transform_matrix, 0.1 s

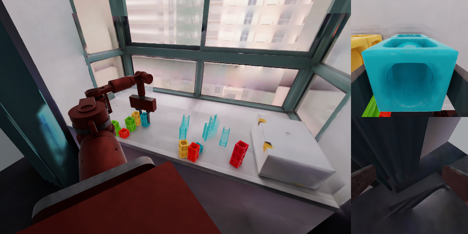R 613 -405 -99, 76 1 -65, 1 -100 0, 94. L 311 817 47, 0 1 -100, 61 -79 0, 44. Base. Head 58 33. Camera 78 45 589, 43 71 -55, 86 -52 0
right matrix: 0.650 0.010 0.760 0.613 0.008 -1.000 0.006 -0.405 0.760 0.003 -0.650 -0.099; gripper: 0.094
left matrix: 0.793 0.610 0.005 0.311 0.610 -0.793 0.008 0.817 0.009 -0.003 -1.000 0.047; gripper: 0.044
base: 0.000 0.000 0.000
head: 1.019 0.573

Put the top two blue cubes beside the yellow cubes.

right matrix: 0.650 0.010 0.760 0.613 0.009 -1.000 0.006 -0.405 0.760 0.003 -0.650 -0.099
left matrix: 0.793 0.610 0.005 0.311 0.610 -0.793 0.008 0.817 0.009 -0.003 -1.000 0.043; gripper: 0.057
head: 1.017 0.573
